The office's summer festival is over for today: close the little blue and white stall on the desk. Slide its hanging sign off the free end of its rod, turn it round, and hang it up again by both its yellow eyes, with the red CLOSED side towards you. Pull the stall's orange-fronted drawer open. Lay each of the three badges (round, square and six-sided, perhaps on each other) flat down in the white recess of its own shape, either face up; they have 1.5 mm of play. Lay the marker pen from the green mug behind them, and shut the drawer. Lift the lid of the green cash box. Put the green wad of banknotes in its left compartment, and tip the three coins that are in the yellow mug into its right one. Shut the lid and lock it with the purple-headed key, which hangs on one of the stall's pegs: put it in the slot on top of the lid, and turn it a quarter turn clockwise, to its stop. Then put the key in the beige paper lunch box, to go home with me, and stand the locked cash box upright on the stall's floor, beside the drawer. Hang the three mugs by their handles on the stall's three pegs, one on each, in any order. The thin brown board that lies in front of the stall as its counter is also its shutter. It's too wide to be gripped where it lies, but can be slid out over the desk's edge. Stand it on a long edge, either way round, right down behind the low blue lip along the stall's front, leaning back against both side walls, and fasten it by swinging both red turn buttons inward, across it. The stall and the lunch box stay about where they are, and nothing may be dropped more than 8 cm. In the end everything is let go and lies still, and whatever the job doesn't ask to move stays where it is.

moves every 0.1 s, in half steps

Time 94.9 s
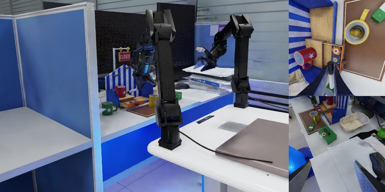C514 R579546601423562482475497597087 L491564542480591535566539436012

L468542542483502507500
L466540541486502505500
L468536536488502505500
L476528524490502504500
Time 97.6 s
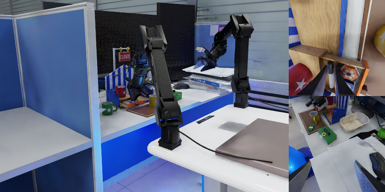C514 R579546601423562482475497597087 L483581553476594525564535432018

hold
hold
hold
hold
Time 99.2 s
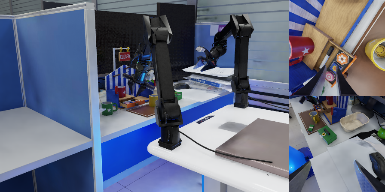C514 R579546601423562482475497597087 L486573545474590535590536474020

L506490489526458487500
L506492489526458487500
L502492487526458487500
L503494489525458489500
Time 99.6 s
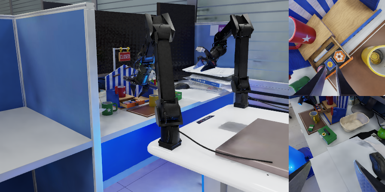C514 R579546601423562482475497597087 L489573541471587541595529505020

L502496487525458489500
L504498486525458489500
L504500486526458487500
L502500487528458489500
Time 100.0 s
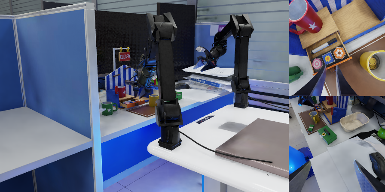C514 R579546601423562482475497597087 L490575537467584544593521531020

L502502487528458489500
L501500489526460490500
L500500492522466491500
L499498493519470494500
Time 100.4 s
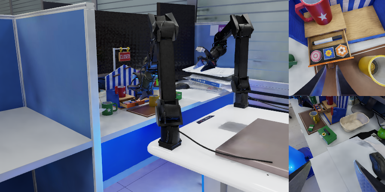C514 R579546601423562482475497597087 L492576535462581545586512550020

L499498493517472493500
L499500490517472493500
L499500490517472493500
L499498496513480497500
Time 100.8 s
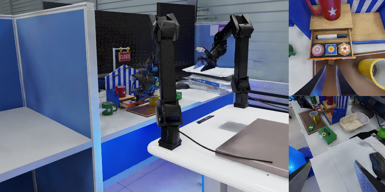C514 R579546601423562482475497597087 L493578532458579546576503565020

L497494500510488499500
L496492501506494500500
L496494501
L496494501
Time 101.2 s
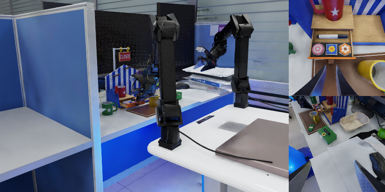C514 R579546601423562482475497597087 L493578532458578546574501567020

L496494501
L496494501
L497496500
hold
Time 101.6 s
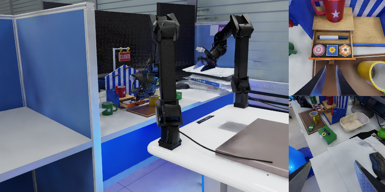C514 R579546601423562482475497597087 L493577533457577546574500568020

hold
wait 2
L494520505
L490538509
L482534519
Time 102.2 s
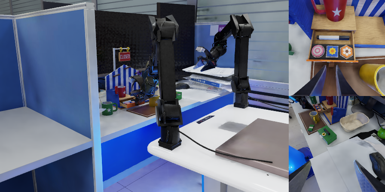C514 R579546601423562482475497597087 L491581533456577546573500569020

L477516528
L471502542
L468500545
L469500541
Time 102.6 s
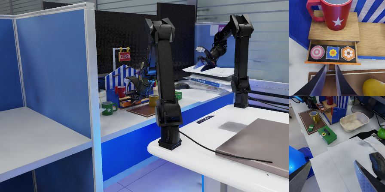C514 R579546601423562482475497597087 L485582540456577546572500569020

L474502534
L480504529
L486504523
L488504519
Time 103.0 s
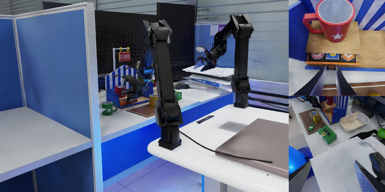C514 R579546601423562482475497597087 L480581545456577546572500569020

L489504515
L492504515
L495504512
L495504512
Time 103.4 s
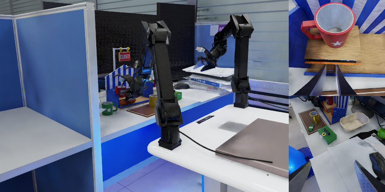C514 R579546601423562482475497597087 L478581547456577546572500569020

L495504512
L495504512
L500504508
L501502507
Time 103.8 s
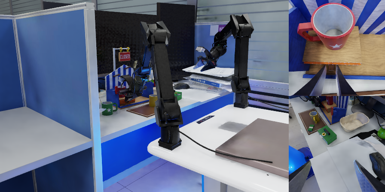C514 R579546601423562482475497597087 L478582548457578546573500569020

L500500506
L500500506
L498500507
L498500507
L500500506
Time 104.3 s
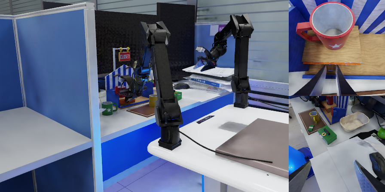C514 R579546601423562482475497597087 L478582548457578546573500568020

L500498506
L500498506
L500498506
L498496504
L498496504
L498496504
R484516479500514500460 L507480493504500502510
R470532460500530503460 L517466483504500502510
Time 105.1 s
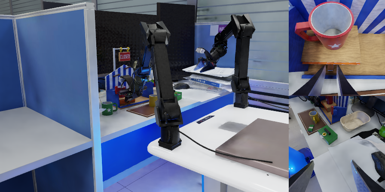C514 R578548597423562485479497598065 L478581548457577547573499568026

R472524471500528503470 L514466480501500501506
R473520484500530506489 L510472457497502503500
R469526477500532506500 L507478430494504502500
R470524476501530504500 L505474431496504501500
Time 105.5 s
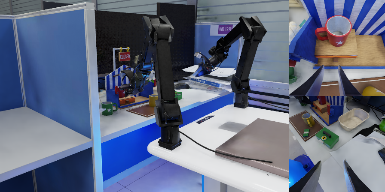C514 R573554590420561499496497600045 L479573542456574551574498567029

R471522483501532504500 L500472433499506501500
R471524480500534503500 L497476428497506503500
R470524478501534504500 L497476425497508503500
R470524481501536504500 L496476423497508503500
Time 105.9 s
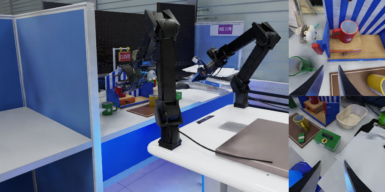C514 R567560583421560512513497599045 L476566531456571554576498565029

R469524480500536506500 L498478422497510503500
R470520481501536507500 L499478423497510503500
R470518481501538507500 L499480423497510500500
R468518483502540509500 L500482422494510500500
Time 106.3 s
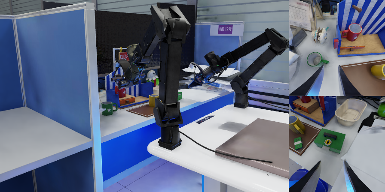C514 R562566575425560525530498595045 L473558518455568559579499561029

R470518484502540509500 L502484424494510500500
R470518484502540509500 L503486422494510500500
R470516481502540509500 L504488424496510498500
R473514484504538510500 L506490428496510498500
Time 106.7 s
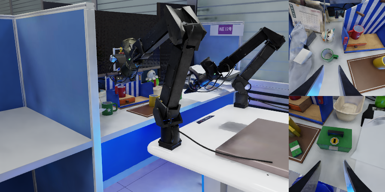C514 R557573568431561539547497588045 L471551506455564562581500558029

R480502496502530511500 L510502451495508497500
R490490506502520511500 L511506458493508495500
R494486511502510509500 L511508461492506494500
R495486510504506507500 L509506459493506495500
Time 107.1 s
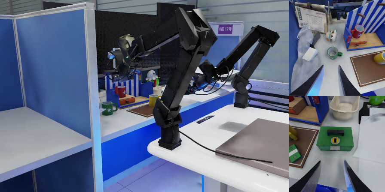C514 R556574567434559545555497584045 L469547499456563564583500556029

R494488508504504507500 L513508467493506495500
R494488508504504507500 L513510472495506494500
R497488508502504506500 L514514477493506493500
R497492505 L513516478493504493500
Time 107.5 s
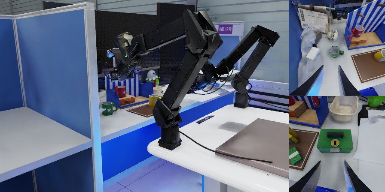C514 R555573568433557547556498583045 L469546495457563565584501555029

R500496503 L514514480495504494500
L512512481495504494500
L512514481495504494500
L514516485493504493500
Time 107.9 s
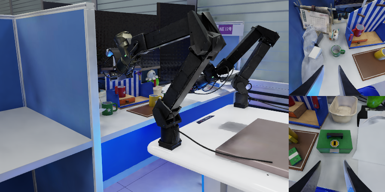C514 R555572568433557547556498583045 L469544493457562565584502554029

L516516491495504491500
L516518494495502491500
L514518495496502493500
L513516494496502493500
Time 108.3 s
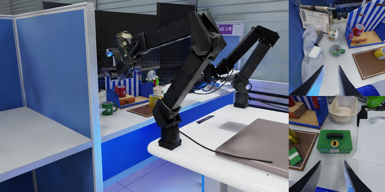C514 R555572568433557547556498583045 L469545492457563565584501554029

L512516495496502493500
L512516495495502494500
L507512496
L503508497
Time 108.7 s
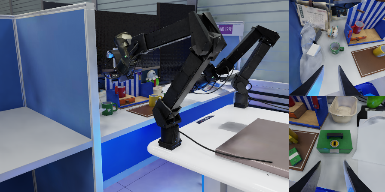C514 R555572568433557547556498583045 L470546492459565564585500553029

hold
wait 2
R490508506
R482516513501502501500
R478514514
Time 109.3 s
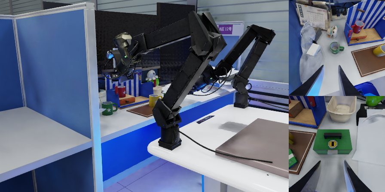C514 R554575570434557549558498581045 L470547492460565564585500553029

R477508510
R481506506
R483504505
R484506503
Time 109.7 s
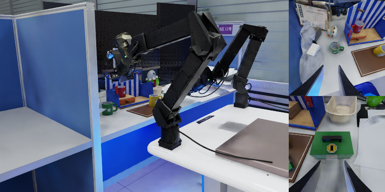C514 R551576572434556549558498581044 L470547492460565564585500553029

R484506503
R484506503
R489502502
R493502498
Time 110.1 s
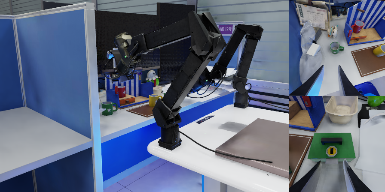C514 R549577573433556549558498581044 L470547492460565564585500553029

R496500496
R497500497
hold
R497500497
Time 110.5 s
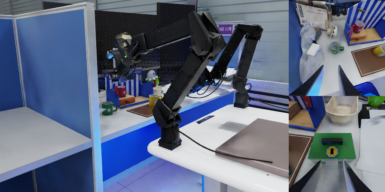C514 R549577573433556549558498582044 L470547492460565564585500553029

hold
R499500499500500500495
R499500499500500500495
R500500500500500500495
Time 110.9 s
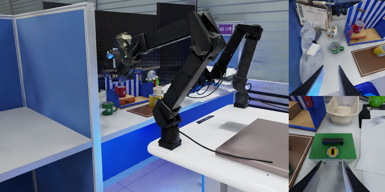C514 R549577573433556548557498582040 L470547491460565564585500553029

R501500501500500500495
R500500500500500500495
R499500499500500500495
R500500500500500500495
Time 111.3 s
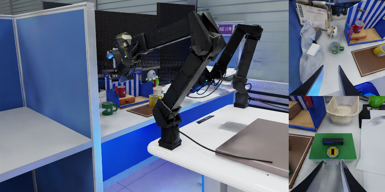C514 R549577573433556548557498582033 L470547491460565564585500553029

R501500501500502500495
R500500500500500500495
R501502501501500499495
R500500500501500499495
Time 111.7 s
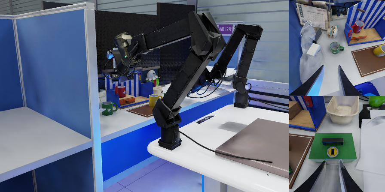C514 R549577573433556548557498582026 L470547491460565564585500553029

R500500500500502500495
R500500500500502500495
R500500500500500500495
R500500500500500500495
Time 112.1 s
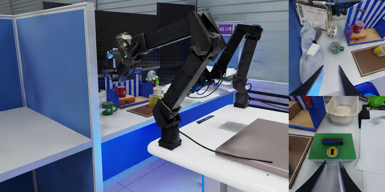C514 R549577573433556549558498582024 L470547491460565564585500553029

R500500500500500500495
R500500500500500500509
hold
hold
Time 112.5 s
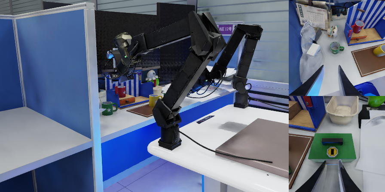C514 R549577573433556549558498582024 L470547491460565564585500553029

hold
R499484501492500488500
R497468503484500476500
R494462502479498470500
R499472501476498467500
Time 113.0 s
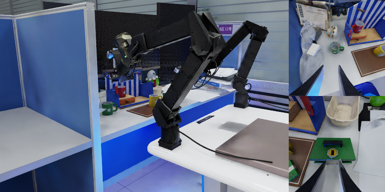C514 R546570574440567544557497582024 L470547491460565564585500553029

R496476504475498466500
R493476507476498467500
R490480509478498466500
R487480509478498466500
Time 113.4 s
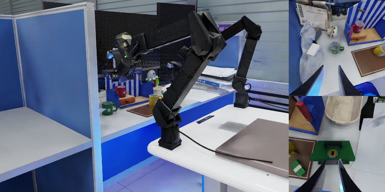C514 R542564577455583533557498582024 L470547491460565564585500553029

R482484513478500466500
R482486513476500467500
R481490514476498467500
R482494513476498467500
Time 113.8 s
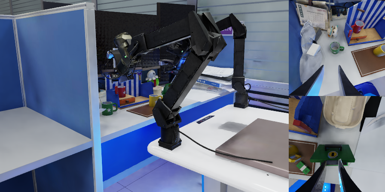C514 R536560581472593522557498582024 L470547491460565564585500553029

R494498505483498478500
R496502504484498479500
R493502507484498479500
R490502506484498479500
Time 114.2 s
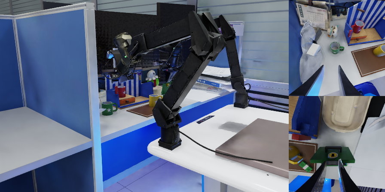C514 R533559584482597515557498582024 L470547491460565564585500553029

R500504500490498485500
R501504499491498487500
R500506500491498487500
R497506503490500485500
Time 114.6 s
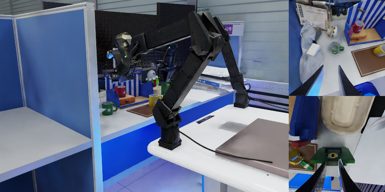C514 R530559586490599510556498583024 L470547491460565564585500553029

R497506503490500485500
R499506501488500487500
R501504499489500488500
R507504496493500493500
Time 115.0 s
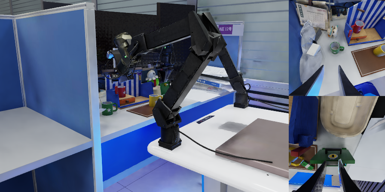C514 R528560587495600506556498583024 L470547491460565564585500553029

R510504494495498494500
R510502494496498496500
R510502494496500496500
R510502494
R510502494
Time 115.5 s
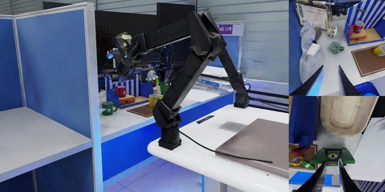C514 R528560587496600505556498583024 L470547491460565564585500553029

R507502493
R504502496
R503502497
hold
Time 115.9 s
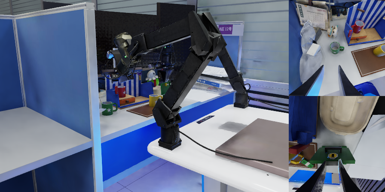C514 R529560586497600504556498583024 L470547491460565564585500553029

hold
hold
R500502500500500500518
R500502500500500500518
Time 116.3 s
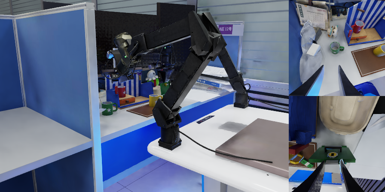C514 R529560586498600503556498583035 L470547491460565564585500553029

R499498501501500501511
R496498501
R496498501
R497498503
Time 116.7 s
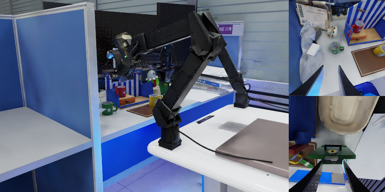C514 R529560586498600503556498583041 L470547491460565564585500553029

R497498503
R500476494501496504500
R503454489501494504500
R508464464504480510500
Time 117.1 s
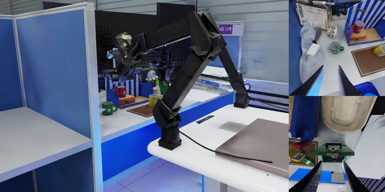C514 R530557585496600504554498584041 L470547491460565564585500553029

R510488443503470516500
R507510432504462520500
R500514436504462523500
R498516438506462524500
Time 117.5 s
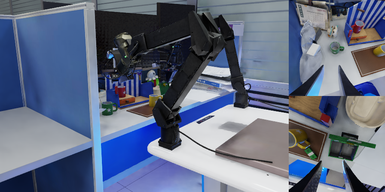C514 R533559573485599504535501594041 L470547491460565564585500553029

R498520435506462524500
R500526436506462524500
R497530436506462524500
R496532442506466522500
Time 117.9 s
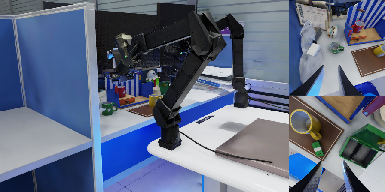C514 R536564562474597502515502599041 L470547491460565564585500553029

R495530449504470520500
R493524458503476519500
R492510475502486514500
R491506481502488511500
